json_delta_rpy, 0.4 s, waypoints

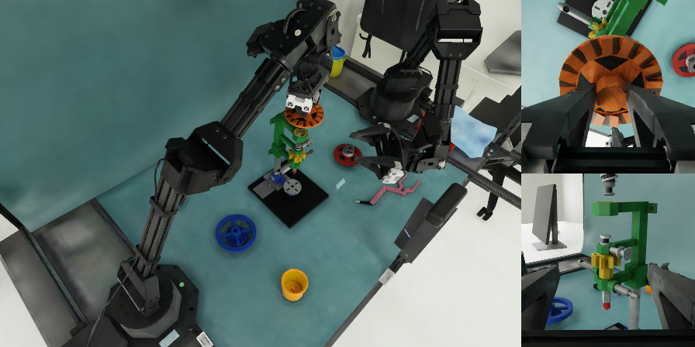R -102 -84 210, 67 70 26, 72 -70 2, 65. L -9 9 336, 4 -2 -100, 43 -90 3, 22. Camera -332 450 824, 43 -42 -80, -69 -72 0

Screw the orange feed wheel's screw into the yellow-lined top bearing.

{"right": {"position": {"x": 0.2, "y": -0.1, "z": 0.2}, "grip": 1.00}, "left": {"position": {"x": 0.3, "y": 4.7, "z": -1.0}, "rotation": {"roll": -0.3, "pitch": 0.4, "yaw": 0.5}, "grip": 0.08}}
